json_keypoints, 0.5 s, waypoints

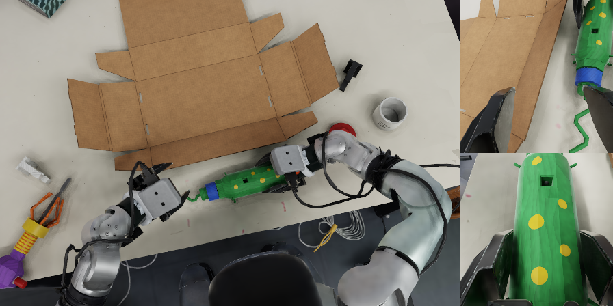R 260 -76 30, -2 82 -57, 100 3 0, 50. L 275 89 122, 45 -71 -54, -89 -32 -33, 55. Camera 76 37 933, 27 -6 -96, -23 -97 0
{"right": {"points": [262.5, -174.9, 98.2, 225.2, -76.9, 30.2, 295.1, -75.0, 30.5]}, "left": {"points": [220.4, 173.9, 186.8, 241.4, 76.8, 109.7, 308.1, 100.8, 134.2]}}

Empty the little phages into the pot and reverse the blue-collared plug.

{"right": {"points": [262.3, -178.4, 96.9, 244.9, -80.3, 28.6, 273.1, -79.5, 28.3]}, "left": {"points": [244.7, 80.6, 208.3, 219.0, 42.6, 91.1, 294.3, 45.7, 98.0]}}
